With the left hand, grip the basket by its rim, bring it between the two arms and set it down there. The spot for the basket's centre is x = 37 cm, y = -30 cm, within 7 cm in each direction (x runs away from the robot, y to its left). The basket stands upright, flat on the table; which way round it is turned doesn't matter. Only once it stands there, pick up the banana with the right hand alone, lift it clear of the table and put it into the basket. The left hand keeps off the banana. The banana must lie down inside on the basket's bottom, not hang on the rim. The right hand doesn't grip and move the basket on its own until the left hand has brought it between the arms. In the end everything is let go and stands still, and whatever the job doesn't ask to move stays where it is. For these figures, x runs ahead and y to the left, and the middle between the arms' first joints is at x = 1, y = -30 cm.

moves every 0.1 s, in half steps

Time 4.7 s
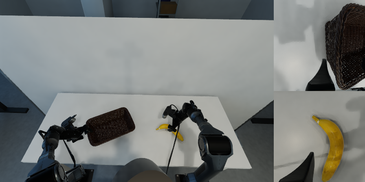C550 R565710350483598510554501584100 L430706332540586532581451533068

L522558533
L517550529
L515544526
L509530518501496502460
L505518511501496502460
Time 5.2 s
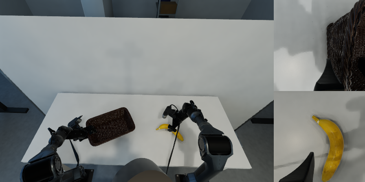C550 R565710350483598510554501584100 L434715336539586533580451533044

L500508507500498500460
L499506506498498501466
L501504504500498500478
L499502506500498500485
L499502506500498500485
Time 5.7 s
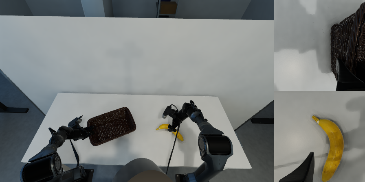C550 R565710350483598510554501584100 L434716337538586533581452533015

L499502506499496498485
L499486506
L499468506
L499446506
L500424507
L502440506
L502462506
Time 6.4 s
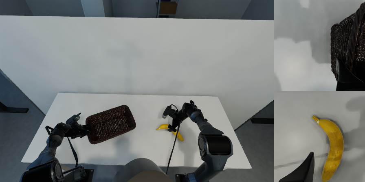C550 R565710350483598510554501584100 L433708336538587532581452534015

L502482506
L499486510
L501486512
L501486512
L501486512
L499486513
L501486512
L501486512
L501486512
L501486512
L501486512
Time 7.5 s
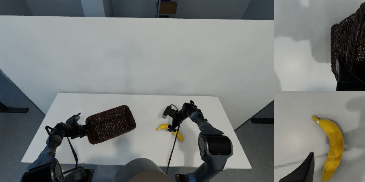C550 R565710350483598510554501584100 L433707336538587531581452534015

L499486510
L500490507
L501494504
L502496503
L502496503
L502496503
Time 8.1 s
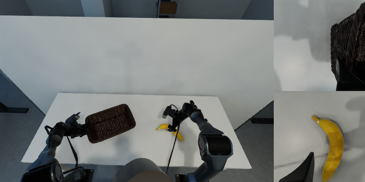C550 R565710350483598510554501584100 L433706337538587532581452534015

L502498503
hold
L502498503
L501498502
L501498502
hold
L502498503
L527498511503498501490
L552498521501496502490
L572498529502494503490
L574500535503490505490
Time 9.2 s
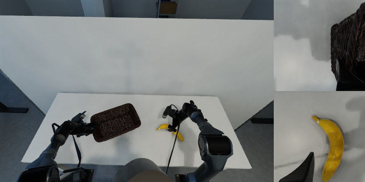C550 R565710350483598510554501584100 L443706339538587532581452535015

L573500538504488507490
L573500541504486507490
L574502542506486508490
L575500544507488507490
L549498537508490504490
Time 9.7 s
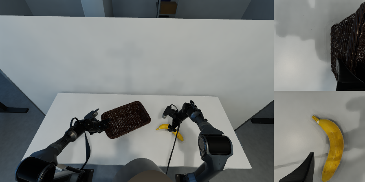C550 R565710350483598510554501584100 L459707343533589533580456540015

L548504540509492503490
L549508542511492505490
L554510541512494504490
L548508540512494504490
L536502536513496501490
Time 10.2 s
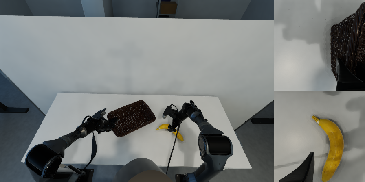C550 R565710350483598510554501584100 L468710347528590533580459544015

L526504531513496501490
L519508528513498498490
L515510526513500498490
L511510524512502499490
L511512519510502501490
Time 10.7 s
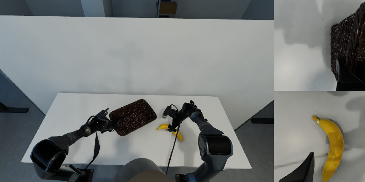C550 R565710350483598510554501584100 L471712349527589536579458545015

L508516516510502501490
L507518514508502502490
L505518511508502502490
L503514508507504503490
L500512507505504504490
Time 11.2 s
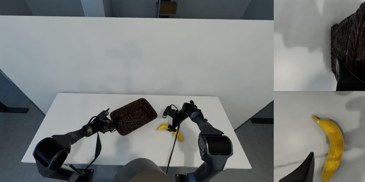C550 R565710350483598510554501584100 L473714350528588538577455546015

L499510506505506504490
L499510506505506504490
L499510506505506504490
L499510506505506504490
L499510506505506504490
L499510506505506504490
L499510506503506505490
L498510504503506505490
L498508504503504505490
L497508502503504505490
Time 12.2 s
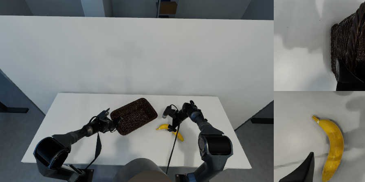C550 R565710350483598510554501584100 L473714351528588539577455545015

L497508502502504503490
L498508501
L498508501
L496508501502504503490
L496508501502504503490
L496508501502504503540
L497508502501504504540
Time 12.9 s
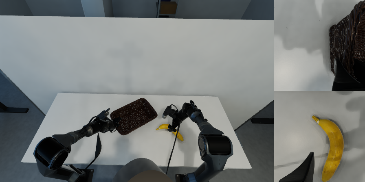C550 R565710350483598510554501584100 L473714351528587539578455544032

L497508502501504504540
L497508499501502504523
L497506499501502504508
L497506499
L497506499
